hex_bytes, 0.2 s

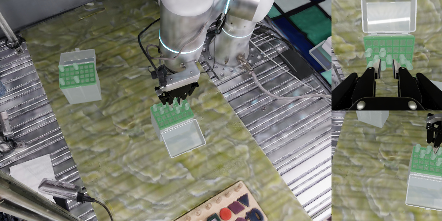R 49 813 421, 0 100 0, -92 0 -39, 22. Camera 1008, 2 90 43, 100 -2 0

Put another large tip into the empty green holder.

8527FA88B7ED8107F8C68
